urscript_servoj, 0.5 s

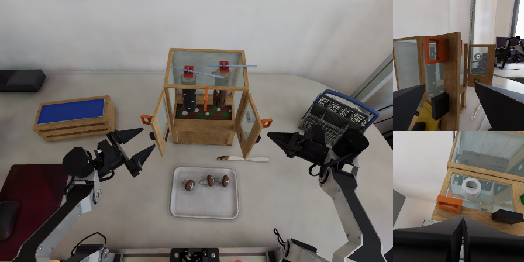R joints -20 75 43 21 -82 69, 320 -230 308, 49 87 -5, 14 -14 -98, 0. L joints 0 72 29 45 54 -2, 325 148 282, 60 -80 2, -80 -60 -1, 73. Camera 5 1 848, 52 -1 -85, -1 -100 1
servoj([-0.3537, 1.3042, 0.7516, 0.3600, -1.4349, 1.1977]) # right
rq_move(255) # right
servoj([0.0008, 1.2602, 0.4994, 0.7862, 0.9382, -0.0341]) # left
rq_move(40) # left

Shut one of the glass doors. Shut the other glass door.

servoj([-0.3612, 1.3967, 0.6614, 0.7628, -1.4209, 1.5339]) # right
servoj([0.1039, 1.4143, 0.6287, 0.7791, 1.1472, -0.0170]) # left
rq_move(39) # left
